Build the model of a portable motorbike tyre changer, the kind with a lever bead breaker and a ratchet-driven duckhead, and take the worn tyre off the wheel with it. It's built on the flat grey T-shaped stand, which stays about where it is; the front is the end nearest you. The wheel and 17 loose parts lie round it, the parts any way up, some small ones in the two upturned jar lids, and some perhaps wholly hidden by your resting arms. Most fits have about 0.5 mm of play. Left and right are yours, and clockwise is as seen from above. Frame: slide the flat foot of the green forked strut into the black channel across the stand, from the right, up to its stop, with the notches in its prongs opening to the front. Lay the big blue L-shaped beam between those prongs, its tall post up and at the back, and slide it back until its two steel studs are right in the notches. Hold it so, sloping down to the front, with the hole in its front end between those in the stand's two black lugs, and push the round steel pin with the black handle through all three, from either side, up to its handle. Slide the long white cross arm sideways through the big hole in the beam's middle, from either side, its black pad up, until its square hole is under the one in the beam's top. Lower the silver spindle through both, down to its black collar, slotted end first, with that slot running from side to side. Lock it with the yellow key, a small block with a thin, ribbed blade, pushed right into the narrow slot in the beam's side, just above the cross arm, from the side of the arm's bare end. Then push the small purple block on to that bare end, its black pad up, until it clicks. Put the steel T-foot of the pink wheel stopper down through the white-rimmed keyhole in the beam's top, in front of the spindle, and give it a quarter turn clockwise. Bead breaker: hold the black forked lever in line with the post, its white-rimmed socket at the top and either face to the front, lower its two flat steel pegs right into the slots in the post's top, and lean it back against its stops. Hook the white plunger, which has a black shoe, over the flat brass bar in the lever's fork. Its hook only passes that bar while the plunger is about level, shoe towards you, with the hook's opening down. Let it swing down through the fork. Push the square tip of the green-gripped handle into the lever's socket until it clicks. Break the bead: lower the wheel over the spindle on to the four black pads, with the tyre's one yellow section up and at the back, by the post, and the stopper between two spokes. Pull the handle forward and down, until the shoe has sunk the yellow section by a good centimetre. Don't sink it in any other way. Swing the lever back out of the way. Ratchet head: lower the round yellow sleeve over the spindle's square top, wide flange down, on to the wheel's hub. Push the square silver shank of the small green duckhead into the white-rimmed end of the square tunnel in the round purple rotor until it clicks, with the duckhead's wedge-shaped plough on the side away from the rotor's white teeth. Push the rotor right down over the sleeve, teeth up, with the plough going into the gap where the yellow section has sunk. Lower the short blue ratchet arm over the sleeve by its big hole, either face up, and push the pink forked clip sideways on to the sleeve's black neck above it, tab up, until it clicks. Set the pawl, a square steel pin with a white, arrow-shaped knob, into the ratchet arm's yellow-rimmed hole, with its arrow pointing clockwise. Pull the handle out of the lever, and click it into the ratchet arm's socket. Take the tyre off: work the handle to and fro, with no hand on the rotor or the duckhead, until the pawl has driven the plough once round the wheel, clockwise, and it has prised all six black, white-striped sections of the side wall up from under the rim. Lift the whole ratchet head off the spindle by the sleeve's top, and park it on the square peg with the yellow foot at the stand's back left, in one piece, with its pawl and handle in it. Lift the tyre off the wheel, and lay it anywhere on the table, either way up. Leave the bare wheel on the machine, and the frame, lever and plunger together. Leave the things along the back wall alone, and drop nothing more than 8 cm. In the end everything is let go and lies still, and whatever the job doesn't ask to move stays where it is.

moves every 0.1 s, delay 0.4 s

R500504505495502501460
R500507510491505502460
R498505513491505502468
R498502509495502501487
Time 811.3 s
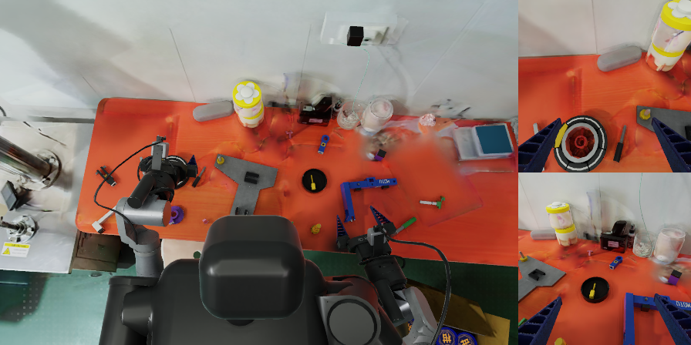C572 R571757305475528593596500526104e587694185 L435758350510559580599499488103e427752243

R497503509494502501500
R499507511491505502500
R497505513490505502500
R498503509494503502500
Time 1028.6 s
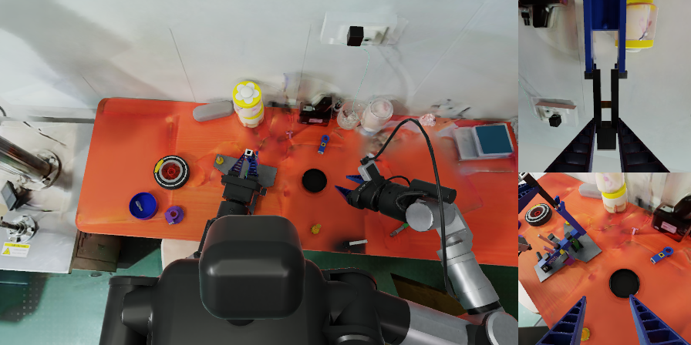C572 R561750325442563551574516565050e614694227 L493750347524504597403500524025e422752240

L500504501
L501503500
L501503500
L501504501e495498507
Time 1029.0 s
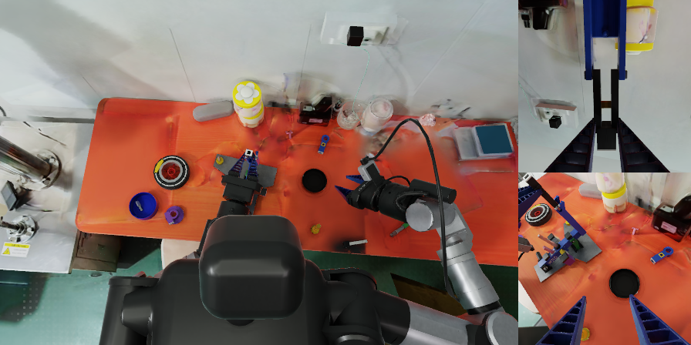C572 R561750325442563551574516565050e614694227 L493752348524504597403500524025e421751242

L500504501e494498508
L500502500
hold
hold
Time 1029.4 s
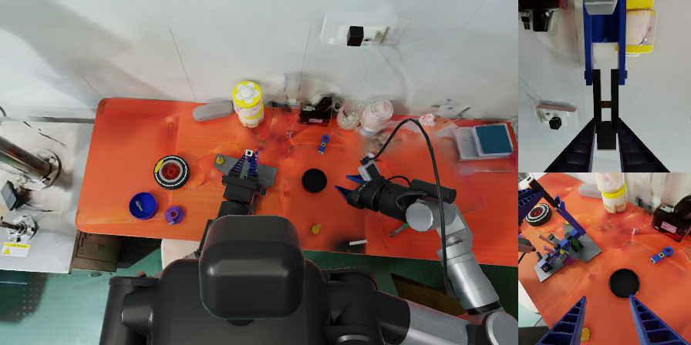C572 R561750325442563551574516565050e614694227 L493753348524504597403500524025e421751242

hold
hold
hold
L500500500
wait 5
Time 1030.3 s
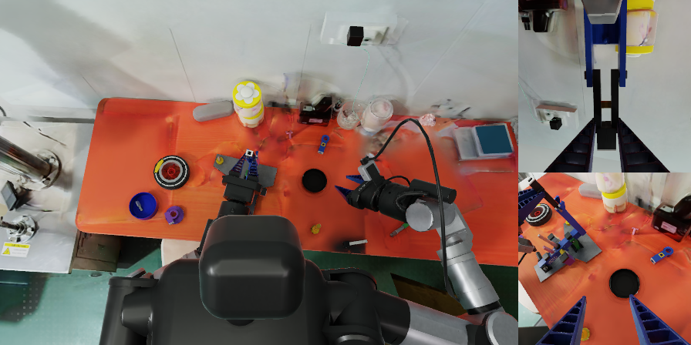C572 R561750325442563551574516565050e614694227 L493753348524504597403500524025e420751244

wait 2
L501500503494500502490
L501500505487500503490
L501499506485500503490
L501499506485500503490
L501500506485499503490
L501501506485499504490
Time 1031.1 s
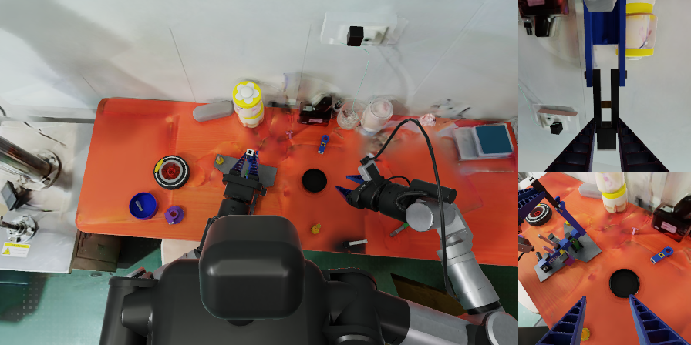C572 R561750325442563551574516565050e614694227 L494753349524511596403499525025e420751246

L501501506485499504490e508493532
L501501506486499503490e509492531
L501501504491500502490
L500502504491500502490
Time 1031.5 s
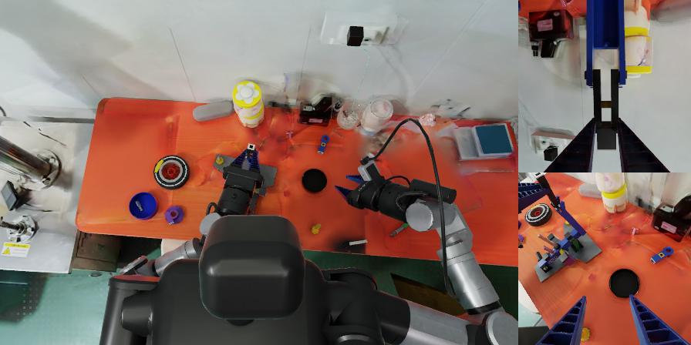C572 R561750325442563551574516565050e614694227 L494753351523533592403499525026e422750254

L500502505488500503490
L500502504490499503490
L500501502495499502490
hold
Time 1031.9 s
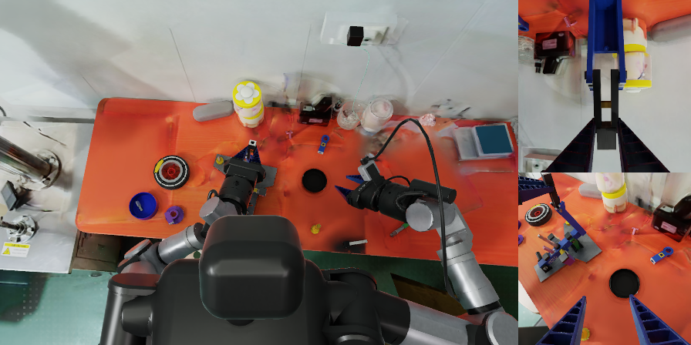C572 R561750325442563551574516565050e614694227 L495754353522549585403500525026e426747264

hold
hold
hold
L499501500500500500514
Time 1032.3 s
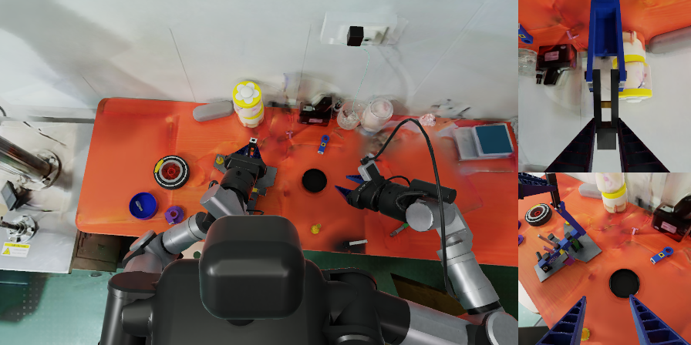C572 R561750325442563551574516565050e614694227 L495754354520558579403499525026e429746270

L499501500500500500513
L499501500500500500511
L500498501
L500498501
L500498501
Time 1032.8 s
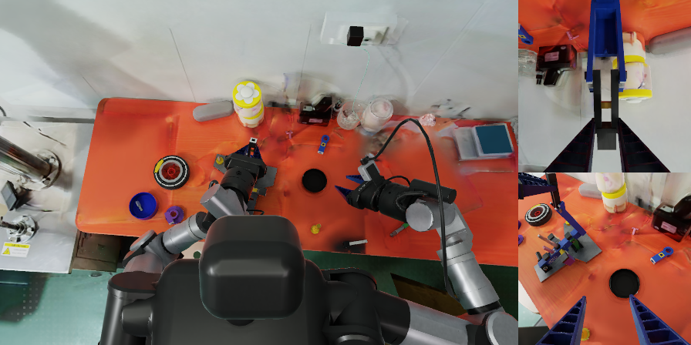C572 R561750325442563551574516565050e614694227 L495755354520559578403499525031e429746270

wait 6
L498493491500500500513
L495486482500500500513
L492485479502503501508
L488487481504505503500e489506484
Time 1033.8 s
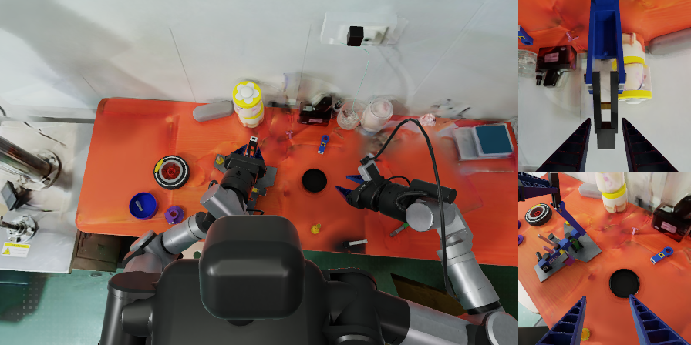C572 R561750325442563551574516565050e614694227 L495755354520559578403499525037e429746270

L483495490505509507500e478504482
L481500498506512509500
L478502502508513510500
L479502501508513510500
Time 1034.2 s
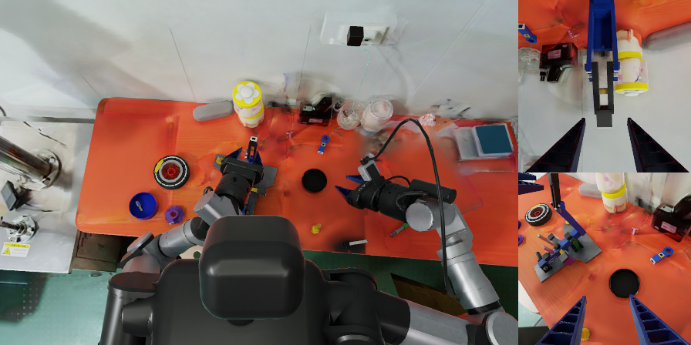C572 R561750325442563551574516565050e614694227 L492749348521557580404497527049e426746268

L478503501507513510500e456483488
L479502502508514510500e435449514
L478503502508513510500
L479502502508515513500e450434514
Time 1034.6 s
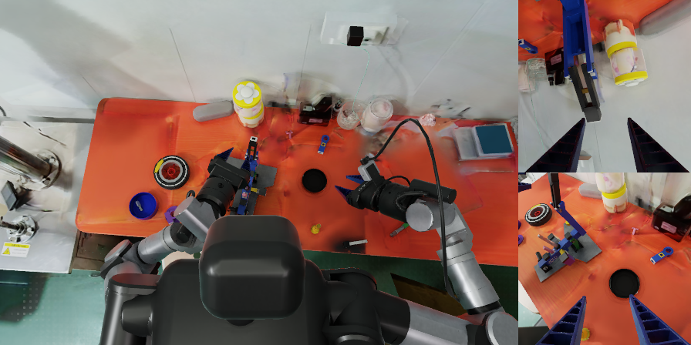C572 R561750325442563551574516565050e614694227 L485748347528552581412480543049e411742264

L480503501507514511500e465448501
L478503503508513511500
L478505502508513511500
L477505502508513511500e482460493
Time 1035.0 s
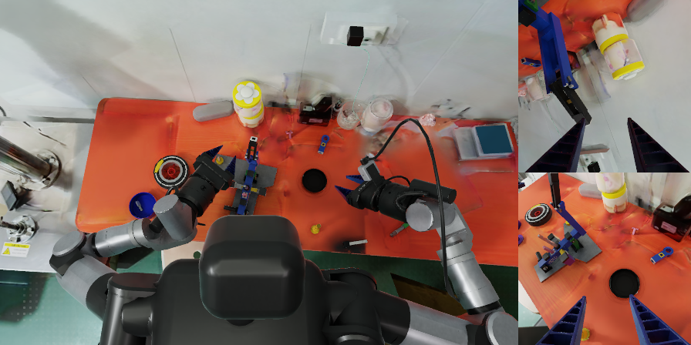C572 R561750325442563551574516565050e614694227 L476749348537547580426463556049e387723266

L476505502507513511500e486461495
L477504503507513511500
L477503504508513511500
L476504503508513511500
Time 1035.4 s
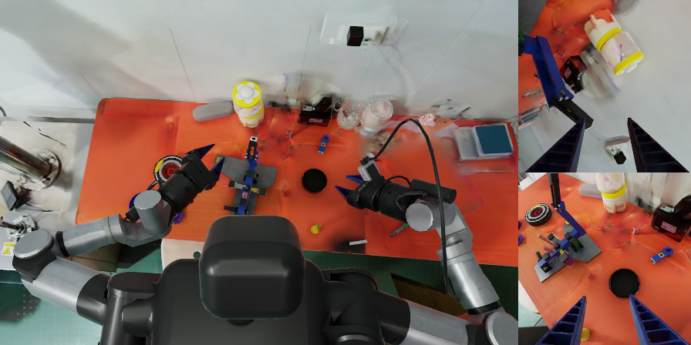C572 R561750325442563551574516565050e614694227 L468749348546543577446445563049e376706264

L476504503508512511500
L476504503508512510500
L476504503508512510500
L475504503508511511500
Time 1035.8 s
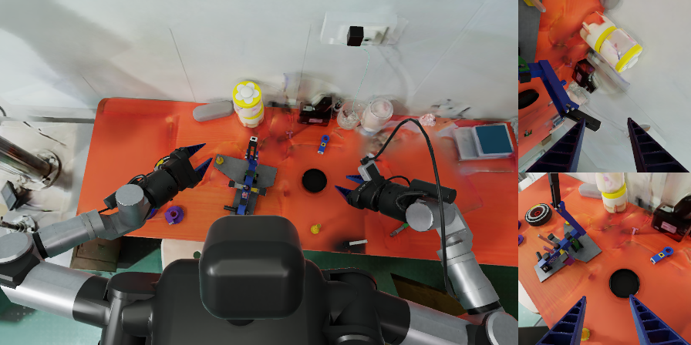C572 R561750325442563551574516565050e614694227 L460749349555542572469430565049e372694260

L477504500508511512500
L478504498509511512500
L479504495509510512500e498504487
L479504493509509512500
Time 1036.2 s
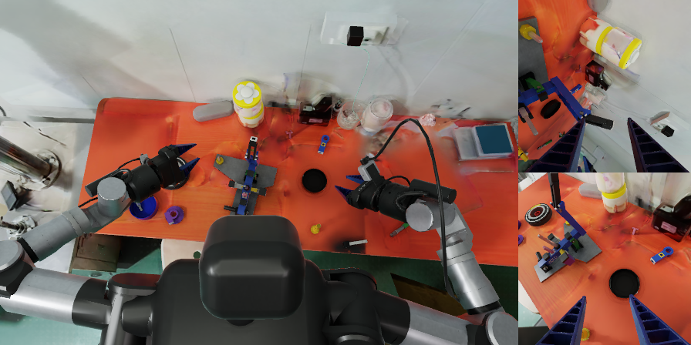C572 R561750325442563551574516565050e614694227 L451750349562543565493420559049e370691256

L481503491509509512500
L482504489510508512500
L483504486511507512500
L485505482510507513500
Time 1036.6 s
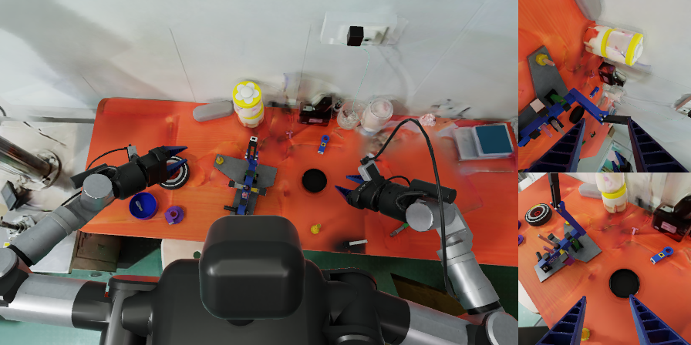C572 R561750325442563551574516565050e614694227 L443751347565546561518413547049e369691252

L486505479510506513500
L487504478511505513500
L489505475512504513500
L490505474512504513500
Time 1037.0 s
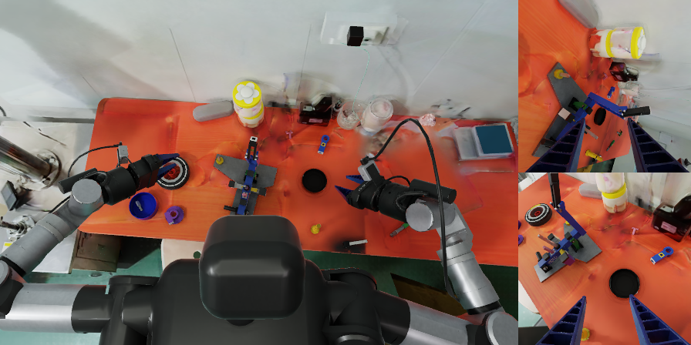C572 R561750325442563551574516565050e614694227 L436752342563549560539413529049e368689246

L491505471512503512500
L491505470512502512500
L492505469512501512500
L492504469513501512500
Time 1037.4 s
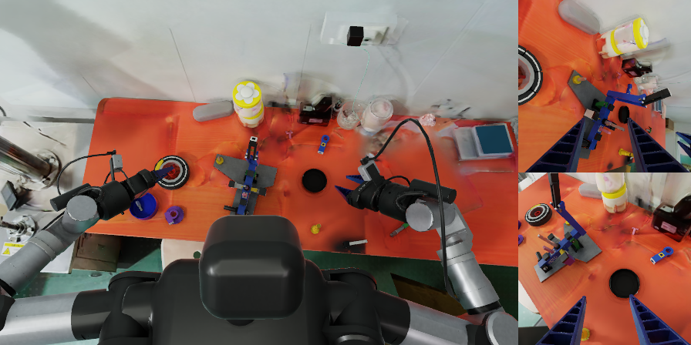C572 R561750325442563551574516565050e614694227 L432754333558550564559420510049e368686236

L492504468513501512500
L492504469513501512500
L496502482507500506500
L496502485506499505500
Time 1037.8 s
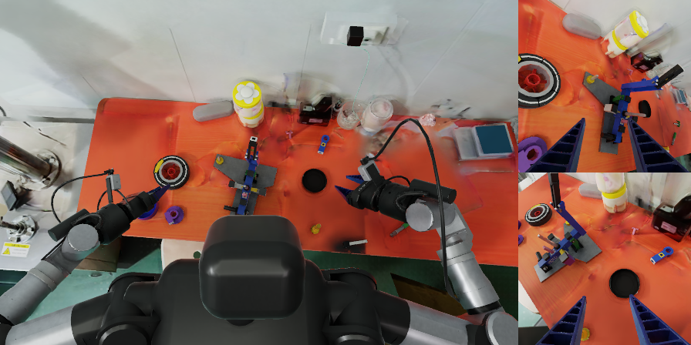C572 R561750325442563551574516565050e614694227 L428756321552548571573432492049e371687219

L495502482508501508500
L495503480507500506500
L496501490504499503500e527517477
L496501492504499503500e525516482
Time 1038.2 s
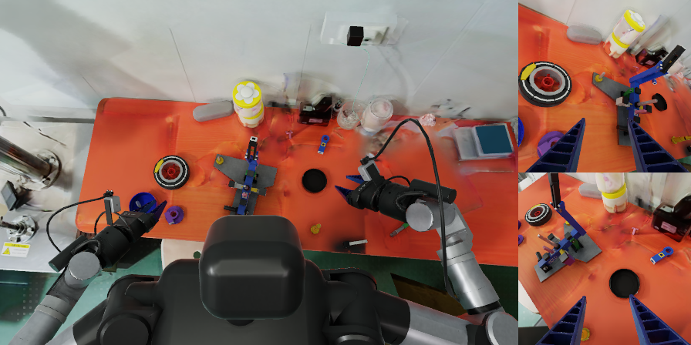C572 R561750325442563551574516565050e614694227 L426757311546543577582446481049e381694200

L497500492505500504500
L497501491504500503500
L496502492503500502500e527516487
L496502493502499502500e527517489
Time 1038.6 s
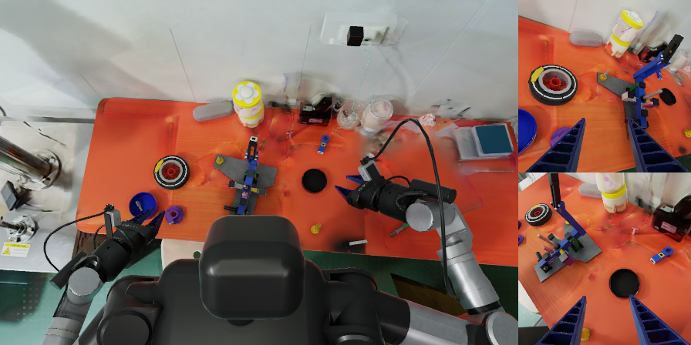C572 R561750325442563551574516565050e614694227 L425758305544540580586455476049e392701189

L496501495502499502500
L498500495503500502500
L498501495502499502500e524514494
L497502495501499501500e525516495
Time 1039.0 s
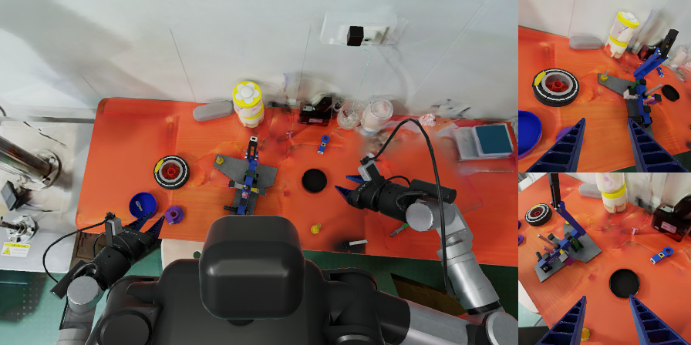C572 R561750325442563551574516565050e614694227 L424758301543538582588461472049e402706183

L498499499
L498500500
hold
hold
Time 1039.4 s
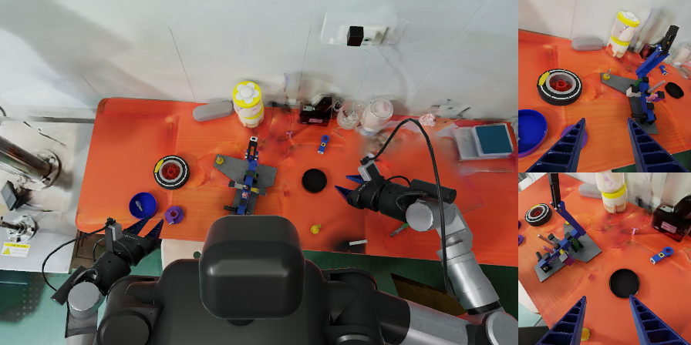C572 R561750325442563551574516565050e614694227 L424758299542537583589465471049e410710181

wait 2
R500501499e499501498
R501503498499502500500e499502498
R502506496497504501500e499504497
R503508495495505501500e498506498
R504511493492506501500e498507498
R504513491491507502500e498509498
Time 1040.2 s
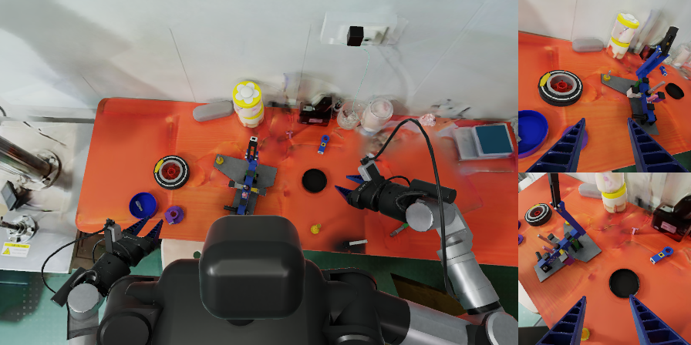C572 R561751325442563551575516565050e614694227 L423758299541536584589465471049e413713181

R505516490490508502500e497511497
R506518489489510502500e496512497
R508519489488511502500e496513497
R508521487487513503500e495515497
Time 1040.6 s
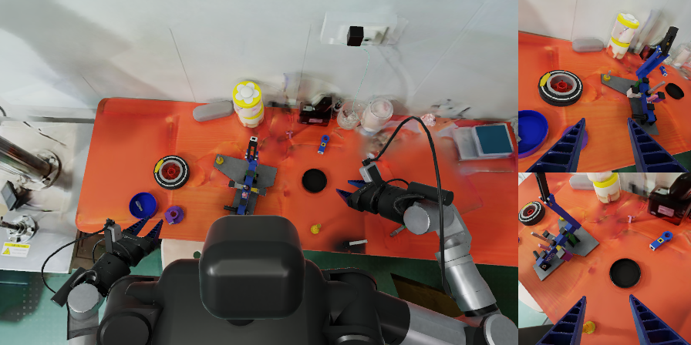C572 R563755323445567550580523556050e613696226 L423758299541536584589465471049e413713181

R510522487486515502500e494516497
R510523485485516501500e494516497
R510522486486517501500e493517498
R510523485485519501500e492517498
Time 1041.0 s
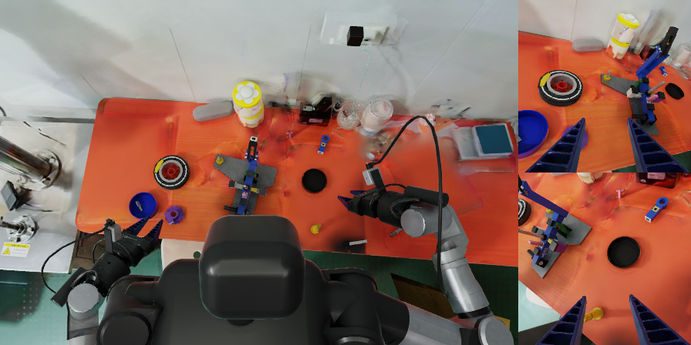C572 R567763318451574546586534538050e612701224 L423758299541536584589465471049e413713181

R511523485485520501500e492518499
R511522485486521500500e491518499
R511522485486522500500e491518499
R510521485487522499500e491518500
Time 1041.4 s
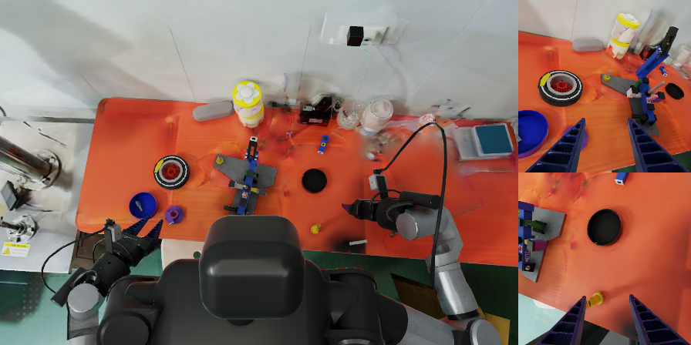C572 R572772311461583539592540506050e609708223 L423758299541536584589465471049e413713181

R510520485487523498500e490518501
R509519485487524498500e490517501
R508517486489524498500e490516502
R507516486490523498500e489516501
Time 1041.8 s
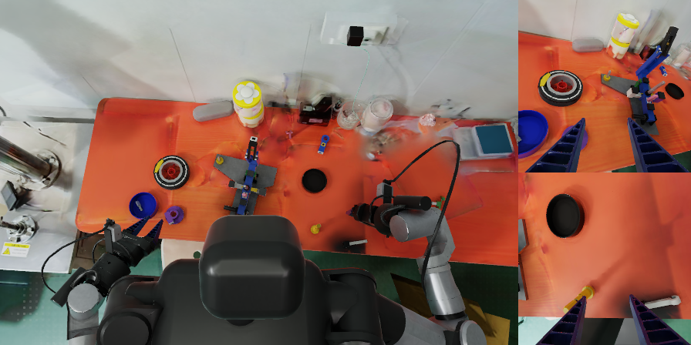C572 R578782305474591531588536468050e606715223 L423758299541536584589465471049e413713181

R506514487490522498500e489516502
R506512488491522497500e490515503
R506511489493521496500e490513502
R504510489493520497500e490512502
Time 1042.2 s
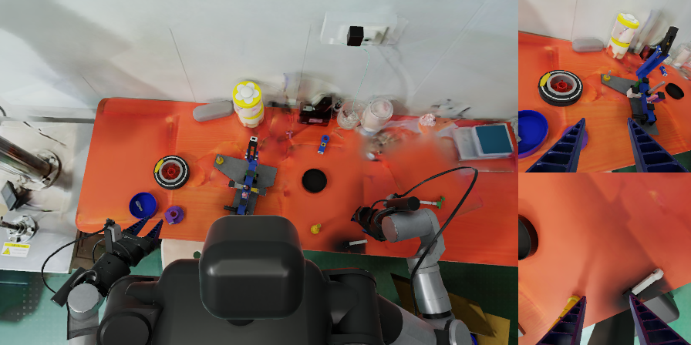C572 R582789299486596523573526437050e602721223 L423758299541536584589465471049e413713181

R502508491494518497500e491511503
R502507492495517497500e492510503
R501505493496514497500e492508502
R501504495497512497500e493507502
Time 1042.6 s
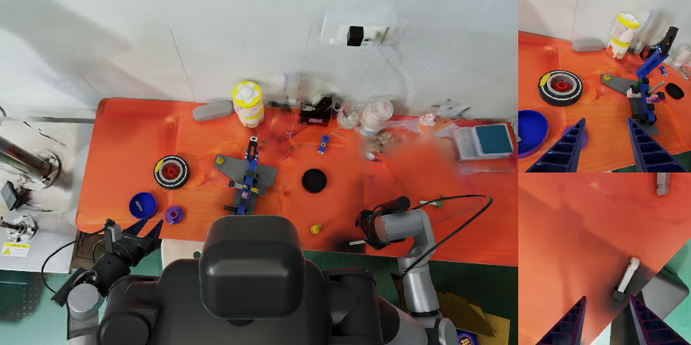C572 R586795293498599511545511412050e598727223 L423758299541536584589465471049e413713181

R500503496498509498500e495506502
R499502497498506499500e496504501
R499501499499504500500e498503502
Re499501501
